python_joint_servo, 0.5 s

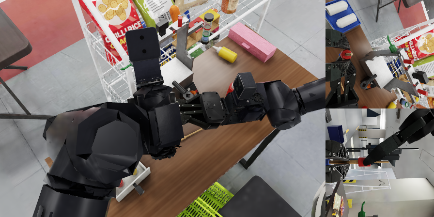R joints -27 -26 73 -80 -34 -35 2, 429 127 200, 51 83 20, 85 -52 0, 7. L joints -51 60 -45 -126 124 61 58, 433 136 248, 49 -30 -82, -52 -85 -1, 21. Camera 178 310 774, 38 -31 -87, -65 -76 -1
right.servo_j([-0.480, -0.456, 1.271, -1.397, -0.588, -0.609, 0.032])
right.gripper.move(0.007)
left.servo_j([-0.899, 1.048, -0.778, -2.196, 2.172, 1.062, 1.020])
left.gripper.move(0.021)

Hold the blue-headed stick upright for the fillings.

right.servo_j([-0.480, -0.456, 1.271, -1.399, -0.588, -0.611, 0.032])
right.gripper.move(0.000)
left.servo_j([-0.906, 1.076, -0.767, -2.222, 2.218, 1.057, 1.040])
left.gripper.move(0.032)
